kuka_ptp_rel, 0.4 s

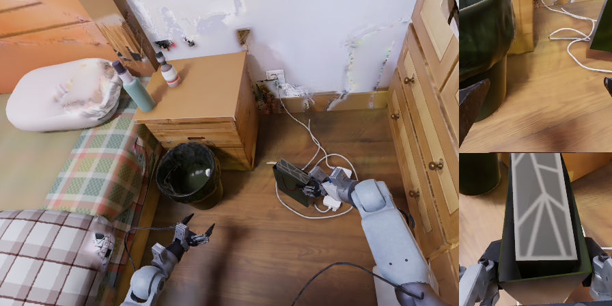R joints -62 43 25 77 23 -13 -48, 530 -350 244, 61 53 -59, 65 -76 -1, 48. L joints 77 -68 -14 -105 -10 18 17, 464 52 258, 73 -55 -40, -59 -81 2, 101. Camera 75 -248 1186, 58 14 -81, -13 -96 -26

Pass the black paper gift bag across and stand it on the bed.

R: PTP_REL {A1 1.25, A2 -2.55, A3 0.16, A4 1.66, A5 1.00, A6 -1.05, A7 -4.10}
R: GRIP(5.2)
L: PTP_REL {A1 -9.38, A2 0.33, A3 5.26, A4 5.79, A5 0.47, A6 -2.14, A7 8.47}
